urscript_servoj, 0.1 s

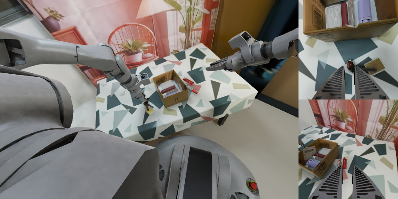R joints -5 -48 -49 -105 48 -49 23, 605 2 173, 39 66 -64, 86 -51 0, 30. L joints -78 76 161 -122 -58 46 -6, 429 361 46, 25 -3 -97, -81 -55 -20, 27. Base. Head 25 54. Camera 29 48 643, 51 36 -78, 32 -92 -22
servoj([-0.0898, -0.8376, -0.8527, -1.8350, 0.8431, -0.8528, 0.4096]) # right
rq_move(191) # right
servoj([-1.3653, 1.3302, 2.8031, -2.1212, -1.0132, 0.7948, -0.1115]) # left
rq_move(197) # left
set_base([0.000, 0.000, 0.0000])
set_head([0.4359, 0.9428])

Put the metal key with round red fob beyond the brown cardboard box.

rq_move(192) # right
servoj([-1.3276, 1.3149, 2.7879, -2.1049, -1.0220, 0.7743, -0.0982]) # left
set_base([0.000, 0.000, 0.0005])
set_head([0.4359, 0.9416])
